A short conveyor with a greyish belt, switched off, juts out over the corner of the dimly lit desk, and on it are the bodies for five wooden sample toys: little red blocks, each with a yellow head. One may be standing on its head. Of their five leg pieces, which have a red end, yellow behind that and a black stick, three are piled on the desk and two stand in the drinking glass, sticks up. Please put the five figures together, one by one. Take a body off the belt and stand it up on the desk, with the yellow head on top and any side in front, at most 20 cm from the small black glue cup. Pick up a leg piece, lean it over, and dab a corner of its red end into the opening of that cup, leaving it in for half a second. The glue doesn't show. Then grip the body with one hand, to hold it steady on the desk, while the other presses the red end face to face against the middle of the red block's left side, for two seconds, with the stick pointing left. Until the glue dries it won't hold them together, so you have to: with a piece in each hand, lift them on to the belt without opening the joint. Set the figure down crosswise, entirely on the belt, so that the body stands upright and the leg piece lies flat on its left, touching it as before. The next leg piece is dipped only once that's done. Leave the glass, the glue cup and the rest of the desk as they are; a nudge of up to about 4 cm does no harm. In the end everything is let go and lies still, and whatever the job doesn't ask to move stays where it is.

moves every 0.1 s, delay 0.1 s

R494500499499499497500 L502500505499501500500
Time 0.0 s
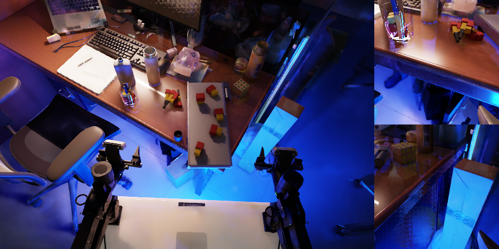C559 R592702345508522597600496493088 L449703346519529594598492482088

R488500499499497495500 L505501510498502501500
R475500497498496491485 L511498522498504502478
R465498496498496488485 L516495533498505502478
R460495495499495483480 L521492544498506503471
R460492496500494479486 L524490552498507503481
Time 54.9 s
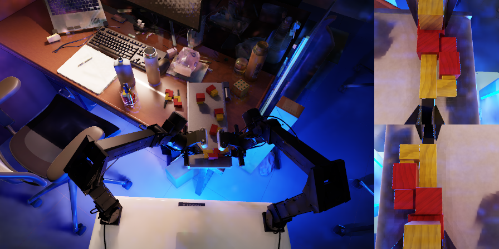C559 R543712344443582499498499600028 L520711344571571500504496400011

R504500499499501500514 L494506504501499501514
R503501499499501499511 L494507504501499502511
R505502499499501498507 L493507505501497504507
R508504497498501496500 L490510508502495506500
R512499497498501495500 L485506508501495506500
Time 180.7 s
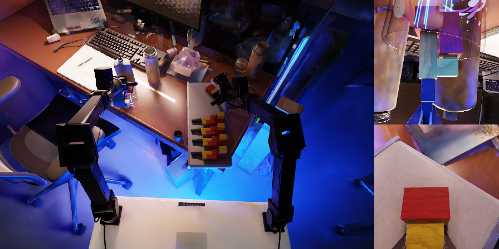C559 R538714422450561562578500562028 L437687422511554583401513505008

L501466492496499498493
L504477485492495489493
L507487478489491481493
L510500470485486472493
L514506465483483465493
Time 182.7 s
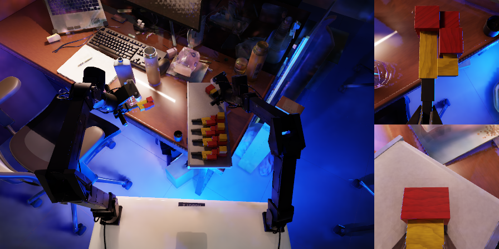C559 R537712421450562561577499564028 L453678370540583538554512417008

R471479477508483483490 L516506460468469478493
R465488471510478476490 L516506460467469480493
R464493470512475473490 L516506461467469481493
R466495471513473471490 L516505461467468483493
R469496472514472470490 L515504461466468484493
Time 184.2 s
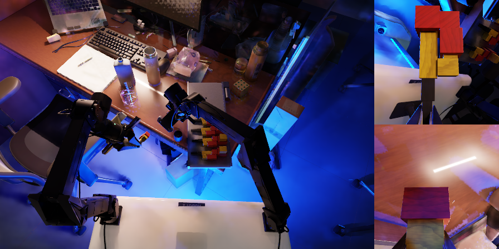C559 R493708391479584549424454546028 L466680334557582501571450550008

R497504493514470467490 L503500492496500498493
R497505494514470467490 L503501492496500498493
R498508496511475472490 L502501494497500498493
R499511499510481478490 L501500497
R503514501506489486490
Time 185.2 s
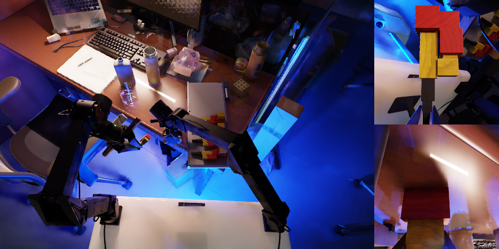C559 R488716387493580560400498491028 L467680332559581499570450551008

R505500501
R505500501
R506500501
R506500501
R505500501
R503500500
hold
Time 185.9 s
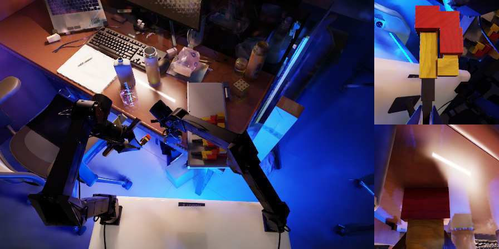C559 R489717388495580560400500492028 L467680332559581498570450551008

hold
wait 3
R500500501
R500500501501500500514
R500500501501500500512
R499499500500500501508
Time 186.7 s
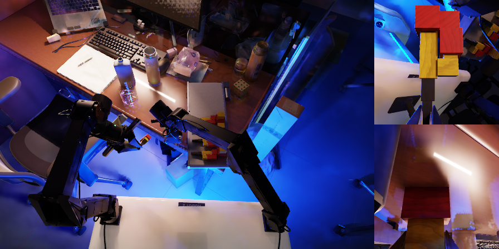C559 R489717388496579561400501492035 L467680332559581498570450551008

R499498499
R499494496
R500489492
R501480485
R501473479499501502500
R504475482494506507500
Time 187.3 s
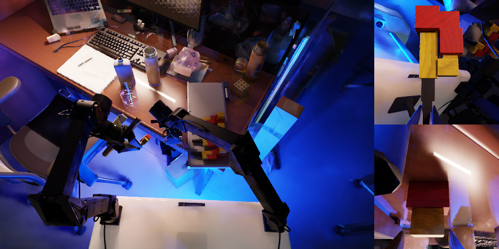C559 R490712385495580560400501492039 L467680332559581498570450551008

R507480486490511512500
R509488495483518518505
R509494501479524523505
R509499503476527525506
R509505501473527524500 L501500500
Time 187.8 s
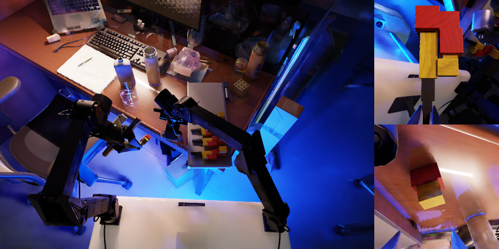C559 R493704383487588546405476519043 L467680332559581498570450551008

R507504500472528523500 L511504506
R506502500472529522500 L520507513
R506502499471529520500 L533512524
R505501499471529520500 L542516531
R505500499470529519500 L547519536501498502493
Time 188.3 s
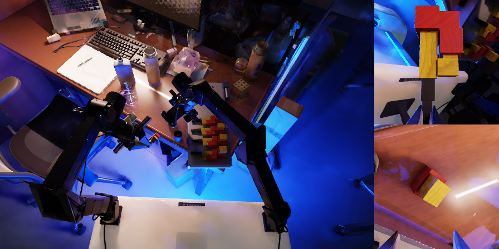C559 R498705386469593520438464570046 L477684337560580496570450550008

R504499500469528519500 L548519538502497502493
R504499499469527518500 L541514534503497502493
R504499499470526516500 L533510530503497501493
R500497497477519513500 L519504520502497501493
R498497497483513510500 L509501512502498501493
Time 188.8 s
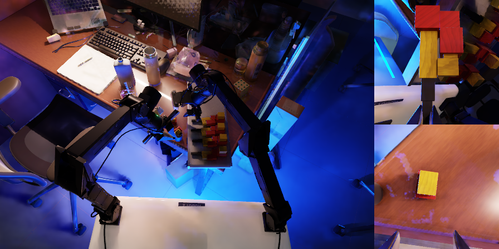C559 R502705389449586500483490598046 L497692349558581496571452551008

R496497496490506506500 L502499506
R495496496495502504500 L501499505
R496498495497500502500 L500499504
R496498495497499502500 L500499504
R496498495497499502500 L500499504
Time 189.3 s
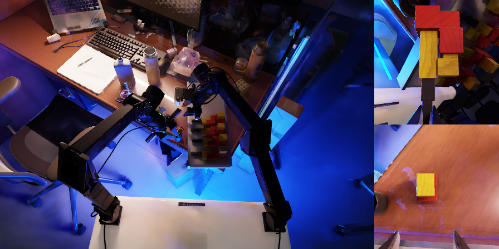C559 R503705389445583497492498600046 L498693350558581496571452552008

R496499495497499503500 L500499504
R497499497 L500499503
R498498499 L500499502
R499497500
hold
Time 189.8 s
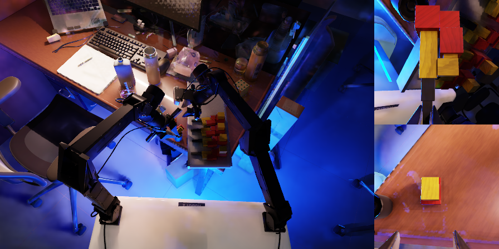C559 R502705388443582494491501600046 L498693351557582498571452552008

hold
hold
L500502500
L500506500
L500512500
L499516500500499500493
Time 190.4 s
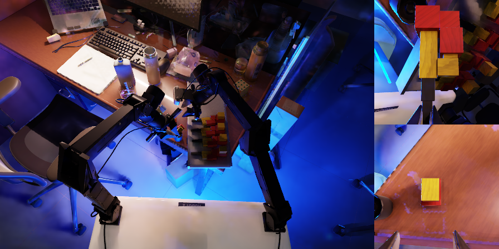C559 R501705388443582494491501600046 L498694351557582499571451551008

L499515501
L499513501
L500508501
L500506500
L499504500
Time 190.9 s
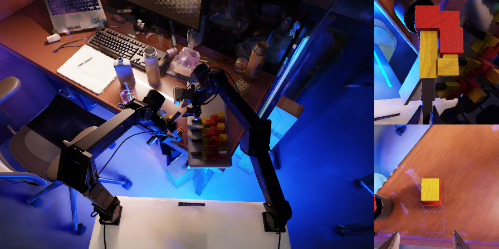C559 R501704388443582494491501600046 L498699352558582499570451551008

L499503499
L499503499
L499503499
L499500499
L499496499
L498490499501501500493
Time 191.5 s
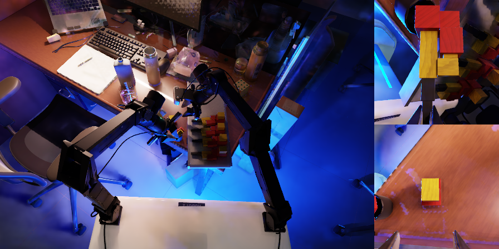C559 R501704388443582494491501600046 L498699351558582499570451552008

L497485499502503500493
L487490499508511501493
L478498499513518501493
L469509501519527502493
L465517502524534502493
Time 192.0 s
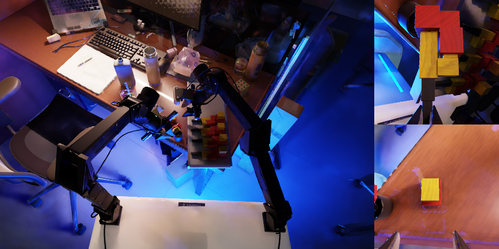C559 R501704388443582494491501600046 L492697353557582501577447534008

L464520506527538502493
L466519509528539501493
R498504500 L469520514529540501493
R495507499 L470521517529540501493
R489515499 L472520522529540501493
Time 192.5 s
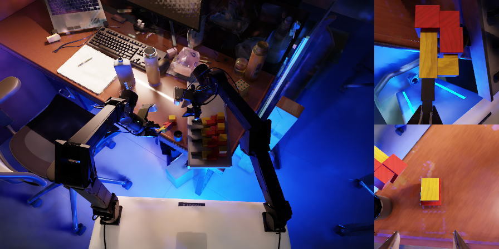C559 R501705388443582494492501600046 L474707359555583503579449467008

R483521498 L473520525529540500493
R480526498501501499500 L476518531529540500493
R480530499 L477517534529540500493
R482531501 L481516535528538500493
R485529501 L484516535526536500493
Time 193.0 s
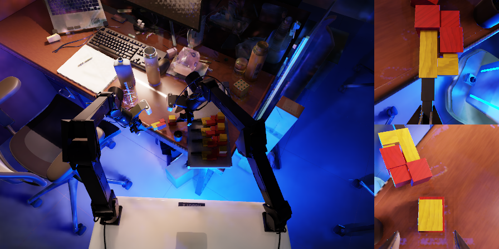C559 R493715386442581495492501600046 L460718374556583505542477412008

R489523501 L495512527520528499493
R491518501 L504508518514520498493
R496512502 L509503508507510497493
R499508501 L512500503503504497493
R500506502501500499470 L509498500500501497493
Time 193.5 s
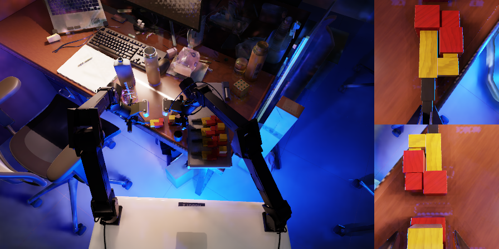C559 R489721386442581495492501600046 L458724385557582506510500401008

R500505502501500499470 L506498498499501497493
R500505501501500499483 L504498498499500497493
R501505501500500499489 L504498498499500497493
R501505501500500499489 L504498498499500497493
R501505500500500499489 L504498498499500497493
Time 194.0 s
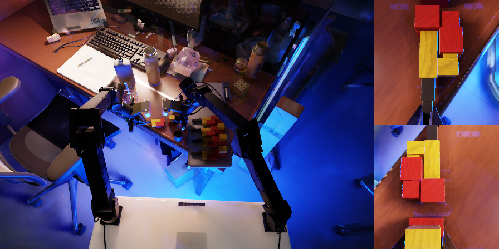C559 R489722386442581495492500600028 L459724385558582506509501400008

R501504500 L503498498
R501504500 L502499498
R501504501
R501504500
R501504500
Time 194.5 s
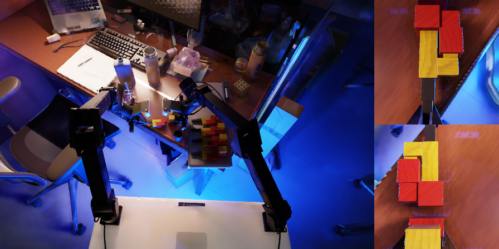C559 R489722387442581495492500600028 L460723385559580505509500400008

R501503501
R501503501
R501504500
R501504500 L502501499
R501503500 L506502499
R501503500 L509501501
R501503500 L511499503501501501493
R501504500 L508498503
R501503500 L506498503
